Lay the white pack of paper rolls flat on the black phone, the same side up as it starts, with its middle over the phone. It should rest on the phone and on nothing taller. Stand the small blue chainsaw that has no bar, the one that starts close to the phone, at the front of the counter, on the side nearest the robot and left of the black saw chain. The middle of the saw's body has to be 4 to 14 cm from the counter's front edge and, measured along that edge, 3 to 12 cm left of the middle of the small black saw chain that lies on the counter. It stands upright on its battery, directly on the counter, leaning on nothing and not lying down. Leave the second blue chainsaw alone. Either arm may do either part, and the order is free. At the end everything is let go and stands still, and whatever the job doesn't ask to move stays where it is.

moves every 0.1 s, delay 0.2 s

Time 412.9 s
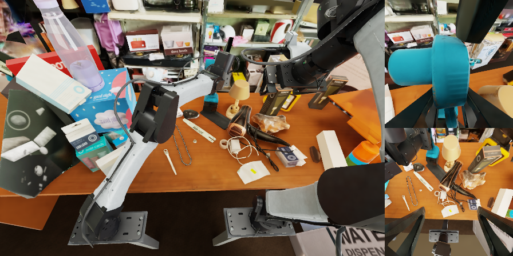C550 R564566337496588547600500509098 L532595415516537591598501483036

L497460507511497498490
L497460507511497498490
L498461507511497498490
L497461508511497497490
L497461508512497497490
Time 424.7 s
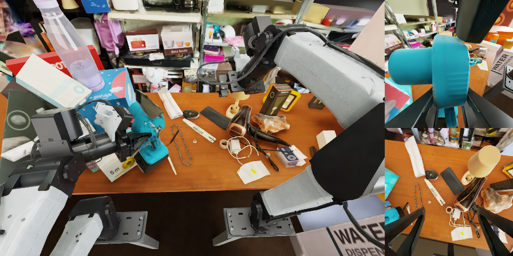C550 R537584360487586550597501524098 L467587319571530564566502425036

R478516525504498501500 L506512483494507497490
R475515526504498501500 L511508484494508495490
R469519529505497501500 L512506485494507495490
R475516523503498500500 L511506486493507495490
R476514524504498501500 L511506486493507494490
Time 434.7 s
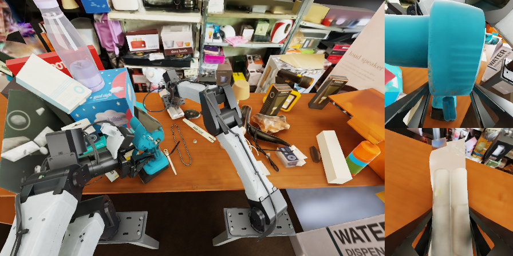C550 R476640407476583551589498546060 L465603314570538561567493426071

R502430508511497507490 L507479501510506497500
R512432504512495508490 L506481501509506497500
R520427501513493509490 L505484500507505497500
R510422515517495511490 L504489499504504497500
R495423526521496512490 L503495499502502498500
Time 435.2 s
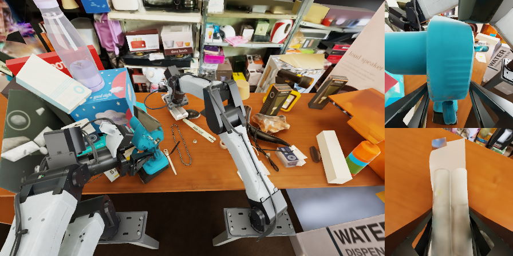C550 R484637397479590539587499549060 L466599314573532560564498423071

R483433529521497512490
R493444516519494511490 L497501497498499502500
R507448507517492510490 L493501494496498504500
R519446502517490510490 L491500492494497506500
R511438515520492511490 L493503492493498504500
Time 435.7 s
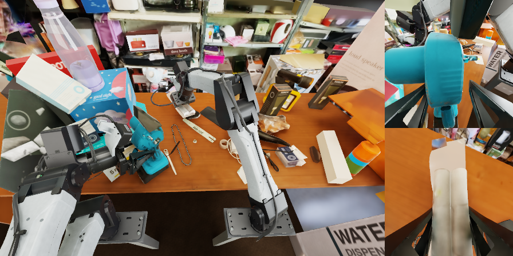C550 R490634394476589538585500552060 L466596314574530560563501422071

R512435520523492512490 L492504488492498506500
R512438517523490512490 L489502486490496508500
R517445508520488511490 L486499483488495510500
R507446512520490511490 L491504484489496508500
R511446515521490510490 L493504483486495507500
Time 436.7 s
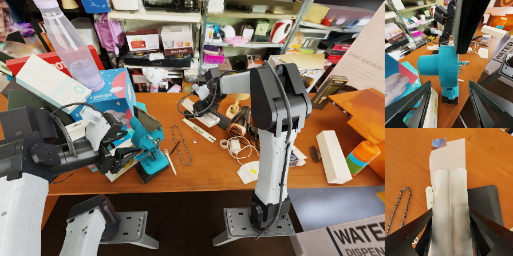C550 R516631381465588533577507564060 L459584309560547564570508429071

R515461522519490508490 L494505491486492502500
R515462522519491507490 L495504492488493502500
R508459523519492506490 L495507493489493501500
R501459526519493506490 L496510494489494500500
R500461528519495505490 L496511495490495500500
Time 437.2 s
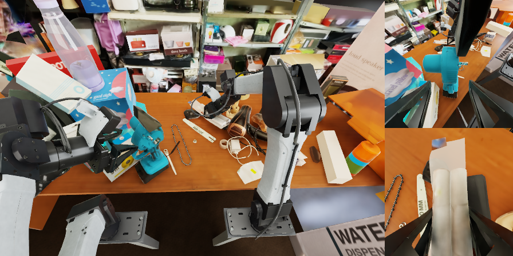C550 R525631381460586532572509568060 L458582308555553564573506432071

R501463531518496504490 L497510495492496500500
R502464532518497504490 L497509495493497500500
R503466534517498504490 L497509495493497500500
R503468535517498503490 L498507496494498500500
R504470536516498503490 L499505498496499500500
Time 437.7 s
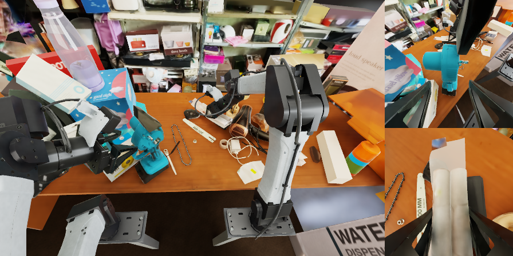C550 R526630381457584532570509571060 L458583307554556563575503434071

R502472534515498503490 L499502499
R500473530515498503490
R498472527514498503490
R497472526514498503490
R497472526514498503490
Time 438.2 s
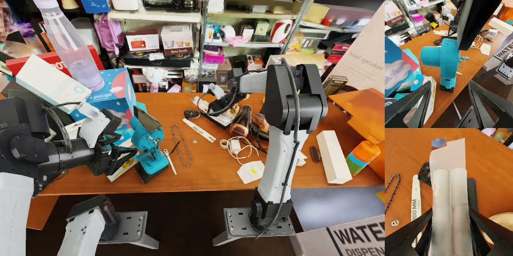C550 R528630384457584534570507571060 L457585306553559561576500435071

R497472526514499503490
R497472526514499503490
R496474524513499503490
R495477520512498503490
R495483514509499502490
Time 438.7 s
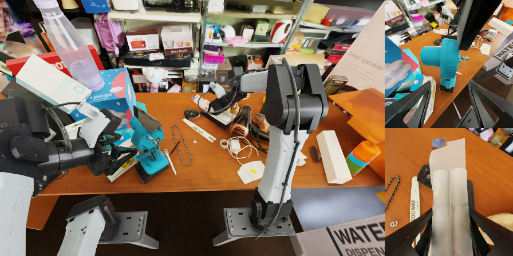C550 R529628387457582536570505571060 L457585306553559561576500435071

R497489508506499501490
R498492504503500501490
R499494502
R499495500
R500495500
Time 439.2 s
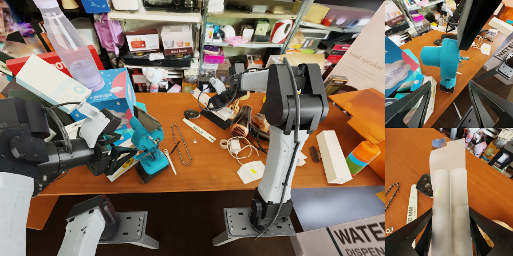C550 R528625391454578542569501573060 L457585306553559561576500434071

R500496500
R500496500
R500496500
R500496500
R500496500
R500497500
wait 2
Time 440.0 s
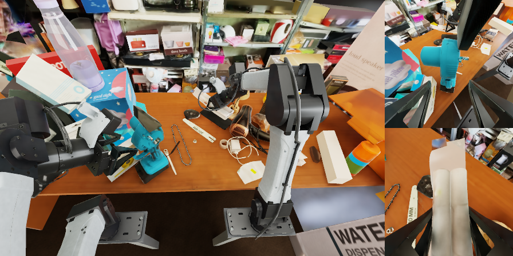C550 R528623391454578543569500573060 L457585306553559561575500434071

R501502499
R501502499
R500502498
R500502498
R500502499
R501502499
R500502499
R500502499
hold
R499510503
R497519507500502499490
R497529509
R498536510500503499490
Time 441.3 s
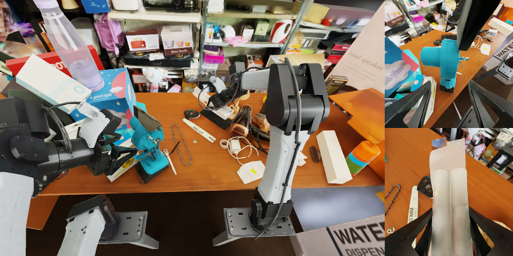C550 R528623391454578543569501572060 L457585306553558561575500434071

R498541507498503499490
R499542502497502499490
R499539499497501498490
R499536498
R499535497
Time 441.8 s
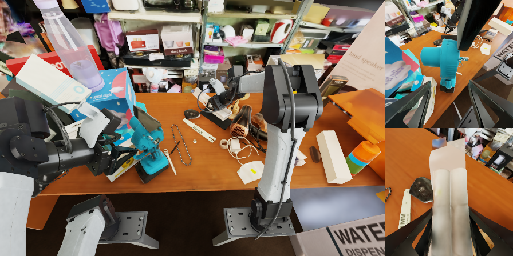C550 R528629395455576546571500570060 L457585306553558561575500434071

R499532496
R499533496498500498490
R498533496497500498490
R499534496497500498490
R499533495497500498490
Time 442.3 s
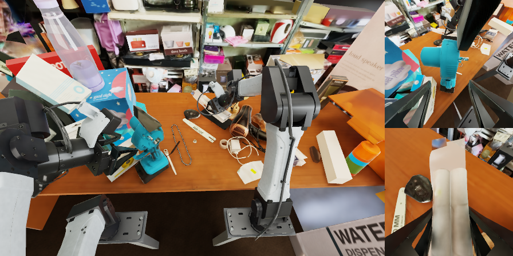C550 R528632395455576547571499570060 L457585306553558561575500434071

R499530495497500498490
R499527495497500498490
R499525495497500498490
R499525495497500498490
R499526494496500498490
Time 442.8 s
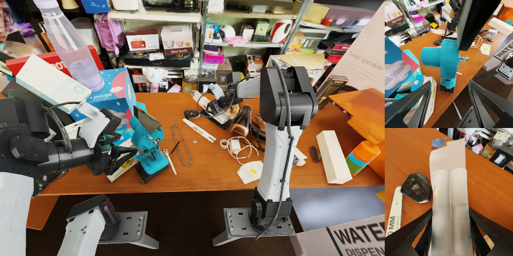C550 R528634395455576547571499570060 L457585306553558561575500434071

R499523494496500498490
R499515495
R500504499
R500502499
hold
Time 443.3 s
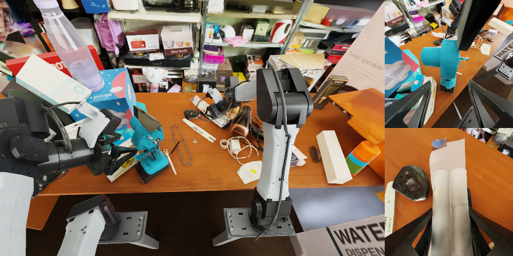C550 R528640394456578545571500570060 L457585306553558561575500434071

R500502499
R500502499
hold
hold
R500502499
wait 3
R500501499500500500517
R500501499500500500517
R500501499499500500516
hold
R500498500
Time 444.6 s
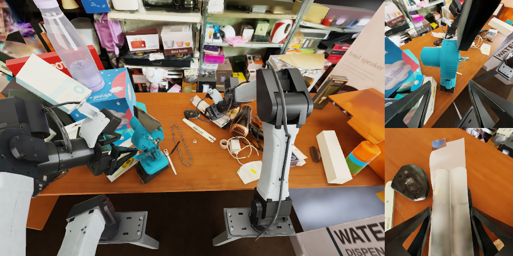C550 R528641394456578545571500570075 L457585306553558561575500434071

R500497501
R503485496
R506472491
R509454478
R512437466
R511436463503500501500
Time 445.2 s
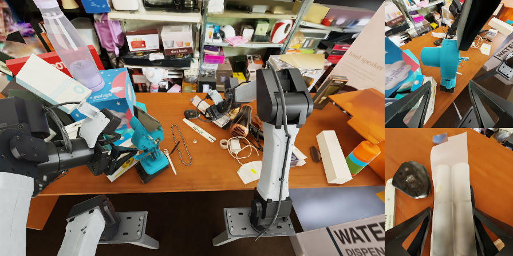C550 R528640392457579543571501570076 L457585306553558561575500434071

R511446465
R508471476
R506490483
R505498490
R504497492
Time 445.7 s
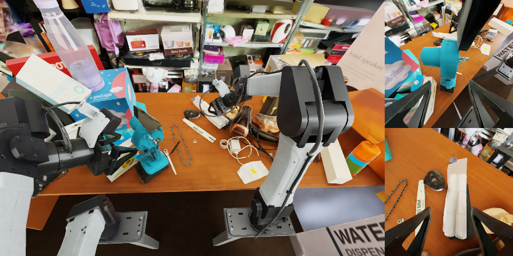C550 R530621382456577545571500570076 L457585306553558561575500434071

R504496494
R504495495
R504494497
R502492499
R501492500
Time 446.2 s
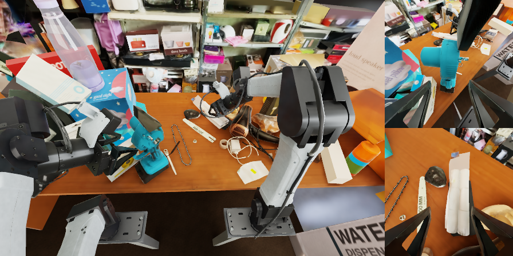C550 R531622380456579543572501570076 L457585306553558561575500434071

R500496500
hold
hold
hold
hold
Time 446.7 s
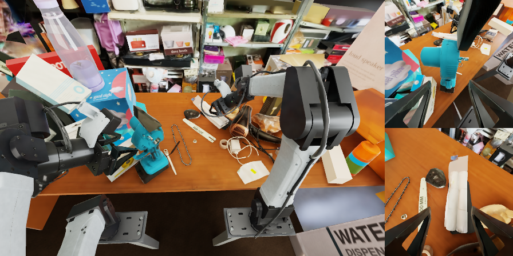C550 R531620380456578545571500570076 L457585306553558561575500434071

hold
hold
hold
hold
hold
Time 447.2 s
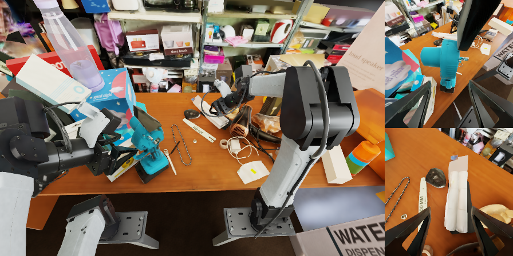C550 R531620380456578545571500570076 L457585306553558561575500434071

hold
hold
hold
hold
hold
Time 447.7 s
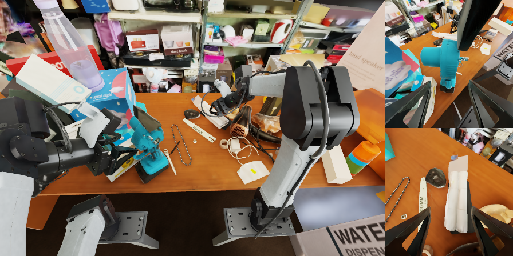C550 R531620380456578545571500570076 L457585306553558561575500434071

done
